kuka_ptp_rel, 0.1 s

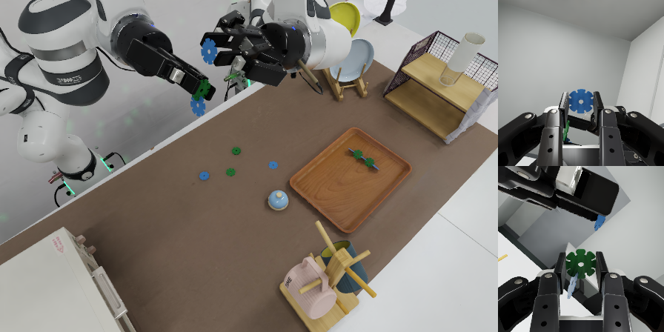R joints 56 -30 -24 -117 -108 147 47, 565 -204 634, 100 6 6, 0 -67 74, 32. L joints -43 22 1 -65 -121 125 89, 564 -167 680, 3 -90 43, -96 8 26, 32. Camera 877 -376 957, -42 36 -83, 65 76 -1

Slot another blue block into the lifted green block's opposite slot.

R: PTP_REL {A1 -0.08, A2 0.01, A3 0.02, A4 -0.01, A5 0.01, A6 0.01, A7 0.01}
R: GRIP(0.0)
L: PTP_REL {A1 0.06, A2 0.66, A3 -0.17, A4 0.56, A5 -0.42, A6 -0.04, A7 -0.81}
L: GRIP(0.2)
